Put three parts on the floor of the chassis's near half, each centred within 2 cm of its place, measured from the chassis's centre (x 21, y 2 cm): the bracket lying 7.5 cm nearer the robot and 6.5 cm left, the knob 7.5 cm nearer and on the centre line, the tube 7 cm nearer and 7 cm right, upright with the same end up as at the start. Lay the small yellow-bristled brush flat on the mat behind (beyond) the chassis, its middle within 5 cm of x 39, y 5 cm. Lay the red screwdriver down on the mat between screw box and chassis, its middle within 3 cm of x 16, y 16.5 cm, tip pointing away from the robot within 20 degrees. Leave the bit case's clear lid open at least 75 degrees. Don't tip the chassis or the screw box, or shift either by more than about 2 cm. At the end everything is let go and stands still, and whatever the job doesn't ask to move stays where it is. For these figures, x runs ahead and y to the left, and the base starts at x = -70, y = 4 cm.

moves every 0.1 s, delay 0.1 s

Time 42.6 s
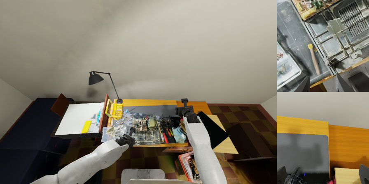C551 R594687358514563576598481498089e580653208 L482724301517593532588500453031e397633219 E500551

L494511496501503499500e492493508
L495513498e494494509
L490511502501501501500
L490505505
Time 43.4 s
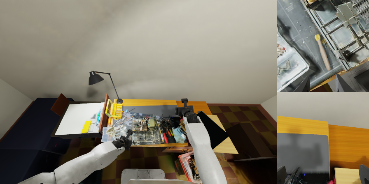C551 R594687358514563576598481498089e580653208 L478731300519593533586501449031e393630222 E500551

L501508501
L501505501
L501502501
Le498498504
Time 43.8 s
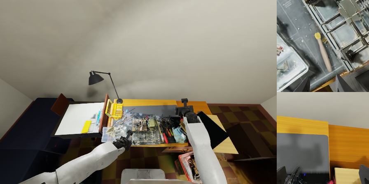C551 R594687358514563576598481498089e580653208 L478733300519593533586501449031e394630222 E500551

Le498498504
L499500502
L498500502
hold
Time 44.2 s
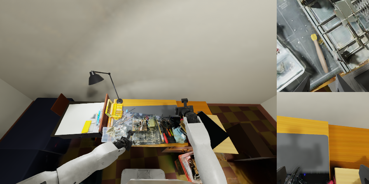C551 R594687358514563576598481498089e580653208 L479733300520593533586500448031e394630223 E500551

hold
hold
L501501501500497500495
L501502502500493500495
L502505501500488499494
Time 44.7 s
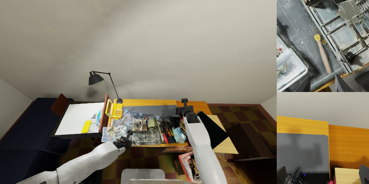C551 R594687358514563576598481498089e580653208 L478733301518592534587501451028e395631222 E500551

L506507499499485499500
L507509493498486499500
L508509492499489499500
L506510494499494499500
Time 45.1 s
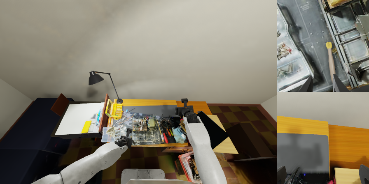C551 R594687358514563576598481498089e580653208 L478735303511592537595501469024e399635219 E500551

L502511497
L500510499
L500508499
L501508499
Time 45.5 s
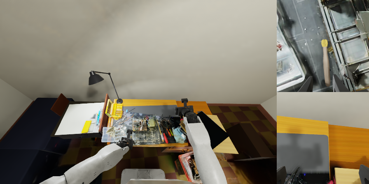C551 R594687358514563576598481498089e580653208 L479738302510592537596500473024e403637218 E500551

L501508499
L501508498
L501505498500500500476
L500503499500500500476
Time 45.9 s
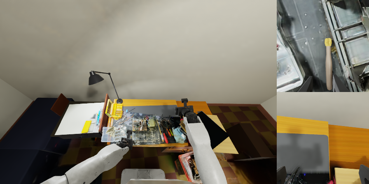C551 R594687358514563576598481498089e580653208 L479741302510593537596500473018e403637218 E500551

L502501499500500500489
L502501499500500500494
L502500499500500500494
L501500499500500500494
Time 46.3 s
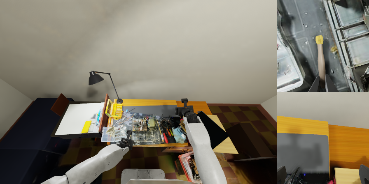C551 R594687358514563576598481498089e580653208 L479741302510592537596500473007e404638218 E500551

hold
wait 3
L501490500
L500480500
L503471504
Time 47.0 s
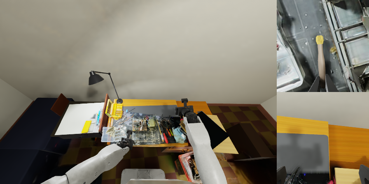C551 R594687358514563576598481498089e580653208 L480739302510592537596501473007e403637218 E500551

L502469507
L502462516500501500494
L508453523
L514454537502501499494
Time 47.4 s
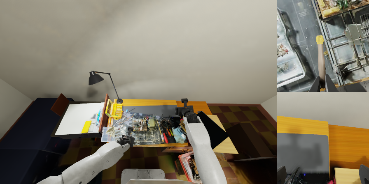C551 R594687358514563576598481498089e580653208 L482727305510593536596500473007e401636219 E500551

L517457550503501499494
L516474548
L519488542
L516498537501501499494
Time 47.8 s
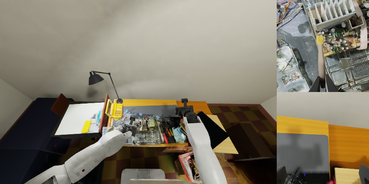C551 R594687358514563576598481498089e580653208 L486713322511592539596501472007e404636228 E500551

L511500525
L511499525
L512499531e513498531
L513499539e516496537
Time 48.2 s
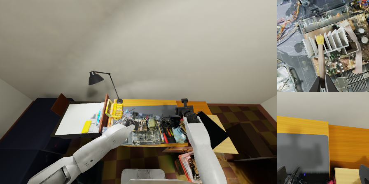C551 R594687358514563576598481498089e580653208 L491714331512592538596500471007e410638236 E500551

L512495533
L510494534502500500494
L512498533
L512501536500501500494e517493534
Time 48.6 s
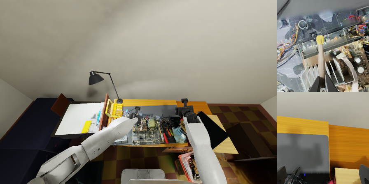C551 R594687358514563576598481498089e580653208 L496713344512591539596500471007e416637247 E500551

L512498528e510491530
L511499531
L510505536502500500494
L510513537
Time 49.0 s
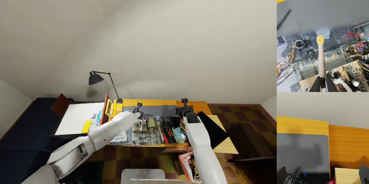C551 R594687358514563576598481498089e580653208 L500714355513591539595499469007e422635257 E500551

L512507524
L511512520501501499494e517493521
L510522519e520493521
L504531523
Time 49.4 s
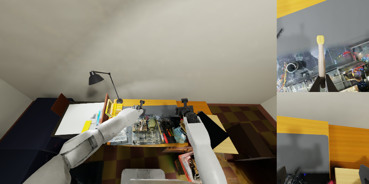C551 R594687358514563576598481498089e580653208 L507720363515591539594498467007e431634265 E500551

L501518521
L504515516
L507516511501501500494
L507519508
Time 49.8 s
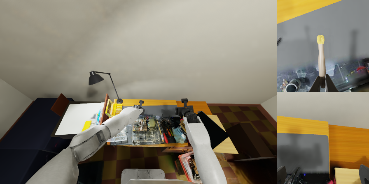C551 R594687358514563576598481498089e580653208 L506729370514591540595500468007e439633270 E500551

L505516506
L502511507
L500508506
L500507503
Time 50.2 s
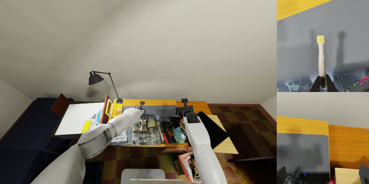C551 R594687358514563576598481498089e580653208 L507736372514591540595500468007e447633272 E500551

L500507501
L500508500
L500507501
L501507501
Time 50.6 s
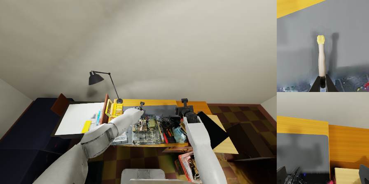C551 R594687358514563576598481498089e580653208 L507739372514591540595500468007e449633272 E500551

L501504502
L500501502501500500518
L500499502501500499518
L499499501500500500516
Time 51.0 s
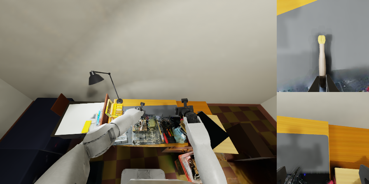C551 R594687358514563576598481498089e580653208 L508741372514590540595500468015e451633273 E500551

hold
hold
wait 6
L500489500
L500479500
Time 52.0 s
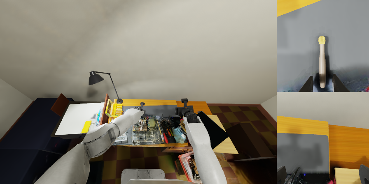C551 R594687358514563576598481498089e580653208 L508740372513591540595500467024e450632273 E500551

L501464499497500499505
L491457499494498501505
L476468496494498502508
L467485492494499502506
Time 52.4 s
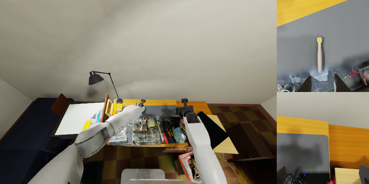C551 R594687358514563576598481498089e580653208 L508726372513593536595499468029e442631273 E500551

L463497489494499502500
L469501491496498502500
L479509493497498501500
L487513494e494495503
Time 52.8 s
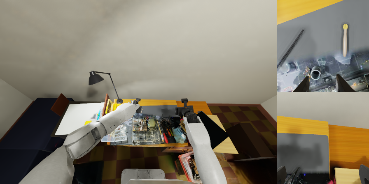C551 R594687358514563576598481498089e580653208 L494723370509595531595501470032e433630272 E500551

L493514493497500500500e497495506
L492511496
L492506504
L498505504
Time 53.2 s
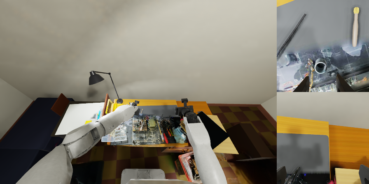C551 R594687358514563576598481498089e580653208 L492729367509596527595500470032e432629272 E500551

L499508502
L501509500e503496507
L503508499e503495508
L502505503
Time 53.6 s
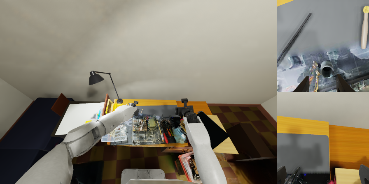C551 R594687358514563576598481498089e580653208 L491732366508596527595500470032e433628273 E500551

L500501506
L500500503
hold
hold
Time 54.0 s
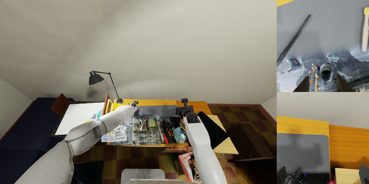C551 R594687358514563576598481498089e580653208 L491733368508596527596500471032e434628275 E500551

hold
L503505500500500500507
L504510499500500500507
L505512498500500500505
L505509498
L502508499
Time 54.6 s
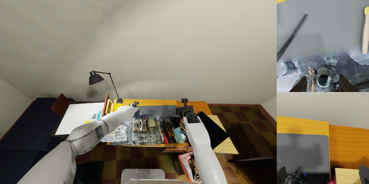C551 R594687358514563576598481498089e580653208 L492736368508596527596500471039e436628275 E500551

L500508499
L499509498
L500509498
L501507498e504497505
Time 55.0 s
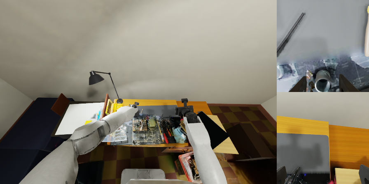C551 R594687358514563576598481498089e580653208 L492738368508596527596500471039e438628275 E500551

L501504499500500500469e502497504
L500499502500500500470
L499497505500499500482
L499499502500500500491
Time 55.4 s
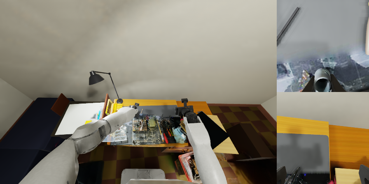C551 R594687358514563576598481498089e580653208 L492740367508596527595500470018e439628276 E500551

L500500501500500500491
L500500500500500500491
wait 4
L500489499
L501478499
L510465492
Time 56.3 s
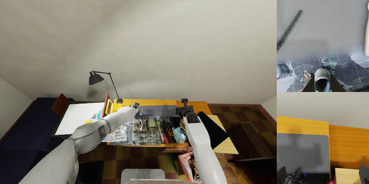C551 R594687358514563576598481498089e580653208 L494738367508596527595500470018e437628276 E500551

L508461485500502500490
L513457476500503499490
L518457468499504499490
L523472463498504499490
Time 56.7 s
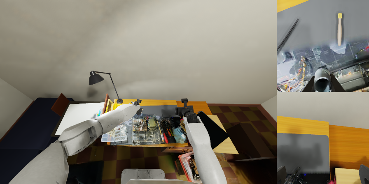C551 R594687358514563576598481498089e580653208 L498719363509595528595501468018e427626274 E500551

L523485465499503499490e487498494
L522493466e491498497
L517494476
L516494481500502500490
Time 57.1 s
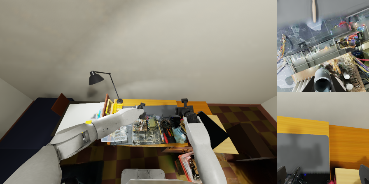C551 R594687358514563576598481498089e580653208 L506714349510596526594500465018e421626271 E500551

L519497477
L525500469500502499490e501502498
L520504472499502498490e500499502
L518503473499503500490
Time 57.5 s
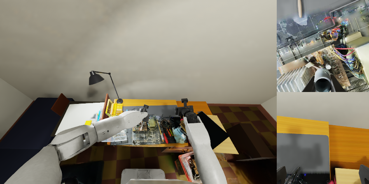C551 R594687358514563576598481498089e580653208 L513713341510596527593500463018e421627270 E500551

L520497477
L525497473500501499490
L522501474
L522505470498503499490e506502500
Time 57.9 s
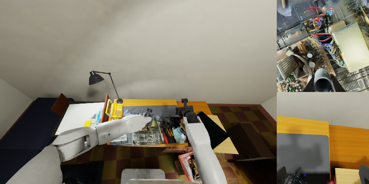C551 R594687358514563576598481498089e580653208 L519712334510596528592501462018e422628269 E500551

L522506469e507502501
L525504467499503500490
L520499480
L518511481
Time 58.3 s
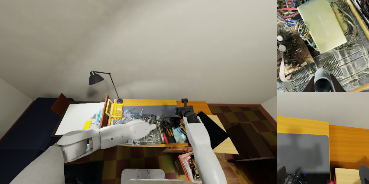C551 R594687358514563576598481498089e580653208 L526714322511596526591501459018e425630268 E500551

L514525481500502500490
L513535476
L509526480498502500490
L509521488
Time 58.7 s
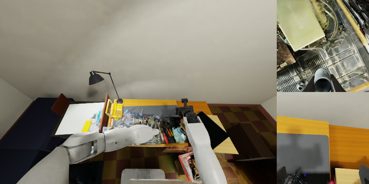C551 R594687358514563576598481498089e580653208 L531722316512596526590501456018e430632266 E500551

L505522494
L502523497501501501490
L503519494
L504516490
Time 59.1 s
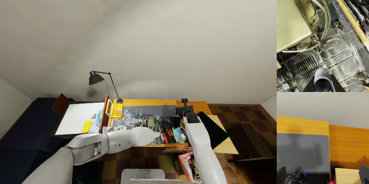C551 R594687358514563576598481498089e580653208 L533729315512596526589501455018e433634265 E500551

L503513494
L502511497e506507491
L501510498e505507491
L500511494
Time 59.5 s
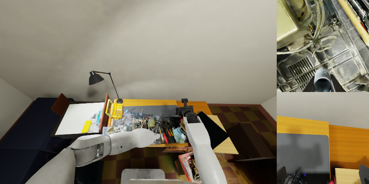C551 R594687358514563576598481498089e580653208 L534733315513596527589501455018e436636264 E500551

L501511494
L500510496
L501507496
L501504496499500500519
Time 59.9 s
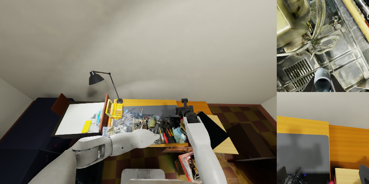C551 R594687358514563576598481498089e580653208 L534736314512596526589501455018e437637263 E500551

L501503496499500500519
L501502496499500499515
L501502497
L500502496
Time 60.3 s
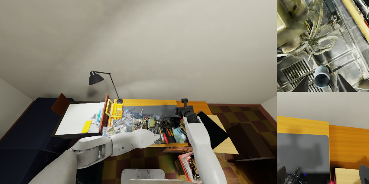C551 R594687358514563576598481498089e580653208 L534737314513596526589500455035e437637262 E500551

L500502497
L500501498
hold
hold
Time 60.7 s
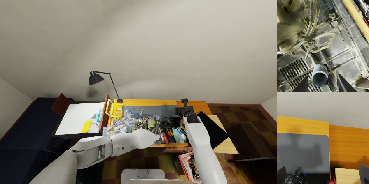C551 R594687358514563576598481498089e580653208 L535737313513596525589500455035e437637262 E500551

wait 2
L500490500
L499481499
L494471498501498499500
L485467499503496499500
R497504494498500500500 L470474501504494499500
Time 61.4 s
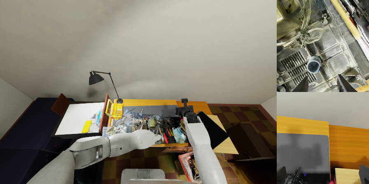C551 R594687358514563576598481498089e580653208 L535729312514595526590499456035e433636261 E500551

R494507488495499501500 L463483499504493498500e463498479
R493510484494499501500 L459487499504492498500e464498475
R489514479492499501490 L457495498503492499500
R485517475490499501490 L458498499503494499500
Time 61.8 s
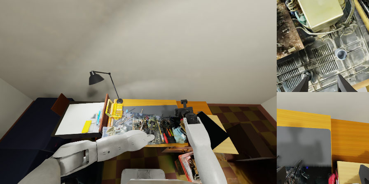C551 R593689354513568573598482500087e580653206 L522721313514593533594498465035e420635255 E500551

R484517472489499502495 L459499503504494499500
R489511481493499502500 L472497505503496499500
R489512480493499502493 L471498505503495499500e482497484
R487515476491499501493 L467498505503494499500e479496480
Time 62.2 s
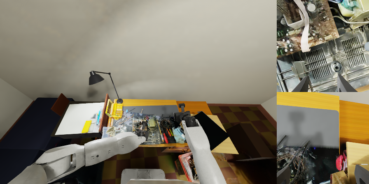C551 R589695345511576564599483503077e579653202 L508721314513592538596499472035e409632250 E500551

R483518471489498502500 L463499501503494498500
R487514479492499502500 L473501497501497499500
R488513476492499502493 L467499501502496500500
R492505486494500501493e411497503 L479496504502497500500
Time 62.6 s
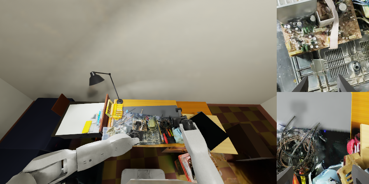C551 R583703337508583556599486507070e577652198 L498723314513590542597496478035e403631244 E500551

R490506482491500501500e389498508 L473495504503496500500e485496486
R490504487493501501500e398500510 L485497502502497499500e491502488
R486505487493501502500e417498509 L491503498
R487503489494501502500e438496508 L500504495
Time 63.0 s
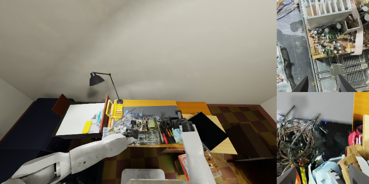C550 R587705335507585552598485510064e569651200 L493720318511588547599496484035e404628241 E500551

R489503492496501502500e459497506
R493501496e479498503
R495500500
hold
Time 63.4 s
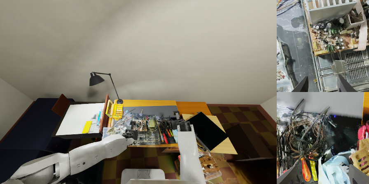C550 R582705333505588548599488511064e555650201 L493721317511588546599497484035e403628240 E500551

hold
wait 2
R500500501e500501501
R498499504501500501500e502502501
R495497508502499501500e506502502
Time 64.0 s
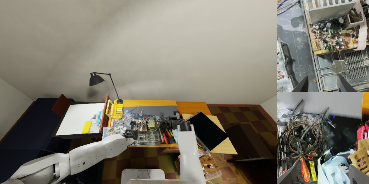C550 R583705333506588548599488510064e555650202 L493721317511588546599496484035e403628240 E500551

R491494512503499501500e511503503
R489492515504498501500e515503503
R486491516505497502500e519504504
R487491516505497502500e523504504
